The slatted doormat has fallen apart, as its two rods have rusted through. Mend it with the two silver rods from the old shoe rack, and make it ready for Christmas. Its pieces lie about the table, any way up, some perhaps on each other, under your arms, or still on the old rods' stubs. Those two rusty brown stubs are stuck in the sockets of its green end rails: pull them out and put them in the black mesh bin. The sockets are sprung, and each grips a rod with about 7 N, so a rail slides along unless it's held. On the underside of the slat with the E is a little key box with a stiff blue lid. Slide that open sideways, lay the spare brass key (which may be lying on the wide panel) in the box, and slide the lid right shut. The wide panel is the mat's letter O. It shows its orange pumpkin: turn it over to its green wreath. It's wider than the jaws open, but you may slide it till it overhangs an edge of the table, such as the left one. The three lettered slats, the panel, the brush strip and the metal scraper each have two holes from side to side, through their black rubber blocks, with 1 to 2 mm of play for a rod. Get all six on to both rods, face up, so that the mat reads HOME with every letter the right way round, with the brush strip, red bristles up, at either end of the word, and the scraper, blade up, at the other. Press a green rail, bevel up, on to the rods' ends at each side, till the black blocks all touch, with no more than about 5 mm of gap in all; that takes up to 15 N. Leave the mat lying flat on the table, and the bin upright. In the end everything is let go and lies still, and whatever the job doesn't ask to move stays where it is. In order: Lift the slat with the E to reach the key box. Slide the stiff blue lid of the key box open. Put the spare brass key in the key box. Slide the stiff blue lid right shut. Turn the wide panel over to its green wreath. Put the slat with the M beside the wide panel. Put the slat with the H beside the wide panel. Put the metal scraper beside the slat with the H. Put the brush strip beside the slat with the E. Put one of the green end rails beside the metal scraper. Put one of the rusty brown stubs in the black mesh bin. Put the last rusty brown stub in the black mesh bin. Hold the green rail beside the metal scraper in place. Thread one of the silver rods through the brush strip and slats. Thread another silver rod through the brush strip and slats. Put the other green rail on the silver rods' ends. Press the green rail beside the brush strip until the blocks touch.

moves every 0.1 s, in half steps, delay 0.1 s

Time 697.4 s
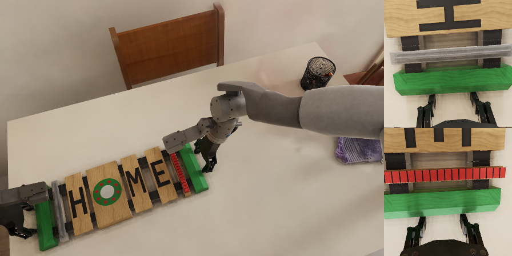C558 R506700343476597494465497594057e581594312 L394699301521597511537503407059e392593225

R506476503 L495478495
R511468506 L489462494
R511450506502506502500 L489448492502494498500
R510436500501510504500 L494442489504490499500
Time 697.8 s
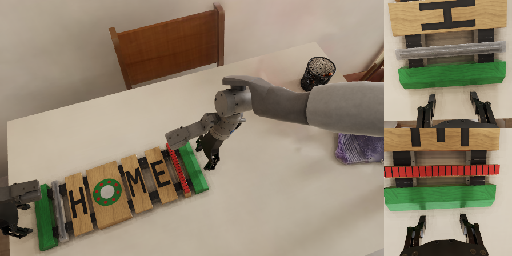C558 R507695343475597493465498594057e584592311 L393694301523597511537502407059e391592222

R509436493503516509500 L495444483505486497500
R514444492503520509500 L493448481507482495500
R516448489503520509500 L494452479507480495500
R514446490503520509500 L496452479507480495500
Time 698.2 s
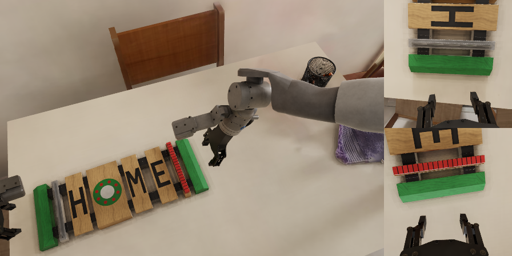C558 R511684342470595498477495597057e594587307 L391683297523596518548505412059e389589212

R514448488503520509500 L497452479507482495500
R514448490503520509500 L496454479507482495500
R514456492501518508500 L497462483505486495500
R509462495501514506500 L498468487505488497500
